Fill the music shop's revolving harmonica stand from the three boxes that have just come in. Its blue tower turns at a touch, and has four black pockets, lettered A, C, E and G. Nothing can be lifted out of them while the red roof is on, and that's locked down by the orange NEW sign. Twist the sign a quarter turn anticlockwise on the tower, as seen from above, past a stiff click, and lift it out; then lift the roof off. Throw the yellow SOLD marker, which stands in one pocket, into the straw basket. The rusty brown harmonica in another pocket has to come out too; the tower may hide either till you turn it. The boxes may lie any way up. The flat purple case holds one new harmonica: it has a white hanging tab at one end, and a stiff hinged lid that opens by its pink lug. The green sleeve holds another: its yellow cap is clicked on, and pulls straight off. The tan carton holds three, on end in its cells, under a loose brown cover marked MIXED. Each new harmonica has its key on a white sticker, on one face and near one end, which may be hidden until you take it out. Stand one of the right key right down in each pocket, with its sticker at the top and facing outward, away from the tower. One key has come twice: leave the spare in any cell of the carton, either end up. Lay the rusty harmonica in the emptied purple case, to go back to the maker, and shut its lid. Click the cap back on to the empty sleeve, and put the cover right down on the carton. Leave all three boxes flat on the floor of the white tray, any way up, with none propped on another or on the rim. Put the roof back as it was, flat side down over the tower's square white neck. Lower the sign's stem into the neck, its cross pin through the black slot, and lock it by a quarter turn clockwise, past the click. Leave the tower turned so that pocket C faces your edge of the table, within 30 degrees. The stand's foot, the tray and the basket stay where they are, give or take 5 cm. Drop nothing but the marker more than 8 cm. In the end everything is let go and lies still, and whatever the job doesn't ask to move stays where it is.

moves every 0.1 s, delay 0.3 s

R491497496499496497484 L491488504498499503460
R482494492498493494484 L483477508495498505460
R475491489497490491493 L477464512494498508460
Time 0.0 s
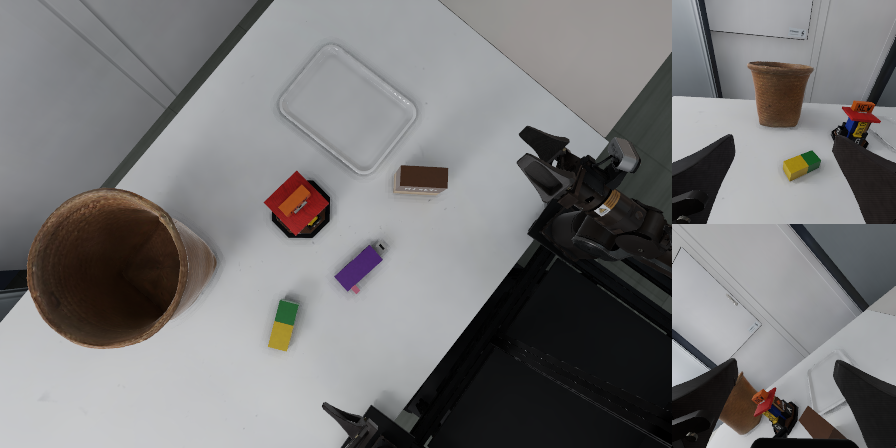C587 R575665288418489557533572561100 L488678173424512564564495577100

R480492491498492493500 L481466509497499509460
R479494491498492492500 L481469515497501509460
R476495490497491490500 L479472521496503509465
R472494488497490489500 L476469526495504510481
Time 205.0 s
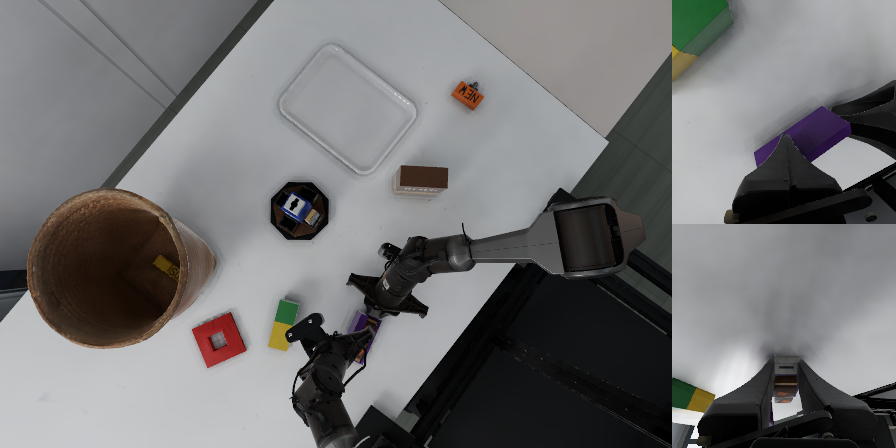C587 R522731215478585453591501459024 L505722201518597518580475555000

L516501492
L516502492
L514504493
L513506494
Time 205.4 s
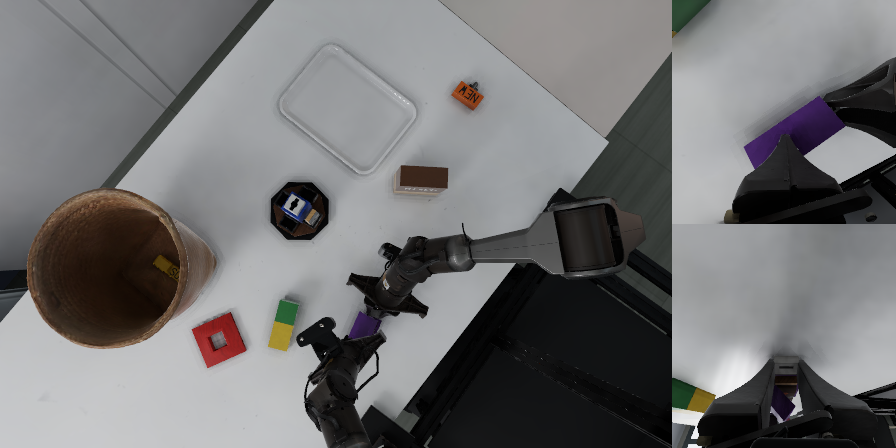C587 R522731215478585453591501459024 L510722199518597518580475554000

L508504496
L507504497
L507504498500498499500
L507505498
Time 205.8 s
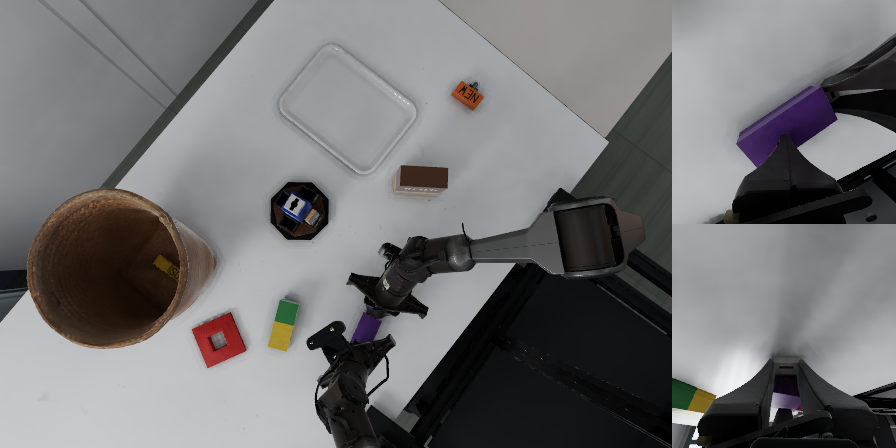C587 R522731215478585453591501458024 L514723197519597517581475554000

L507506497
L508507496
L509509494
L508509494
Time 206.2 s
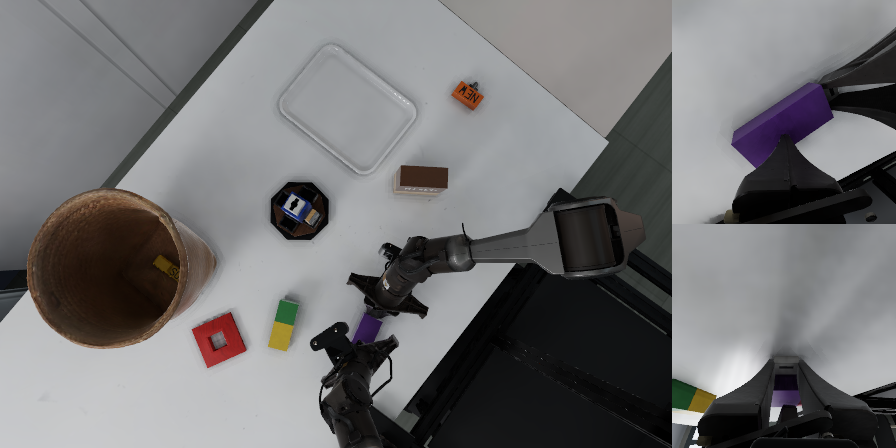C587 R522731215478585453591501458024 L515724197519597518580475554000

L507509493498500498500
L506508492497500498500
L506508492497500498500
L506508492497500498500
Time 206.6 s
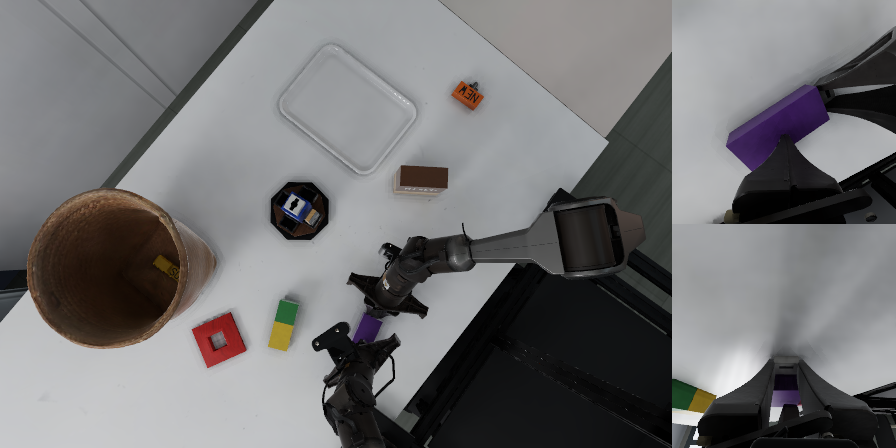C587 R522731215478585453591501458024 L516724198518596520580474554000

L506508491496500498500
L506508491496500498500
L506509491496499498500
L506509491496499498500
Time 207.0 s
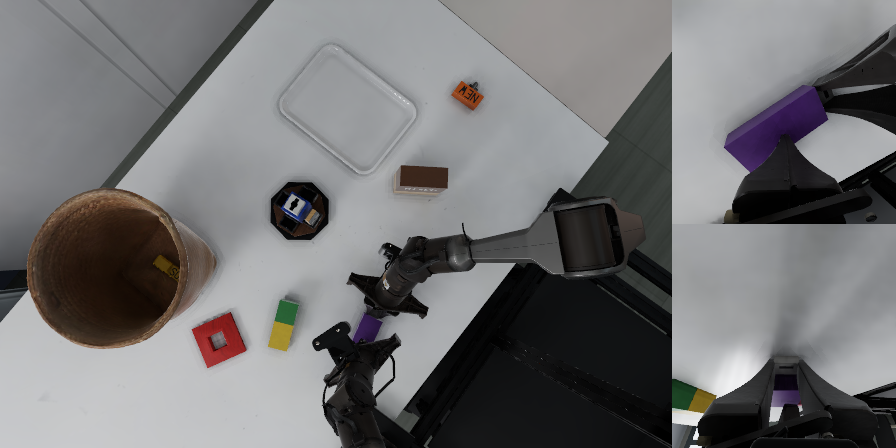C587 R522731215478585453591501458024 L516724198518596521580473554000

L506508491496499498500
L506508491496499498500
L506509491496500498500
L506509491496500498500
L506508491496500498500
L506508491496499498500
L506508491496499498500
L506509491496500498500
L506509491496500498500
R500500500500500500526 L504496489496500498500
R500500500500500500526 L503484488496499498500
R500500500500500500519 L502473488496499498500
L499464490
R502489505 L493454492
R504479511 L489446491
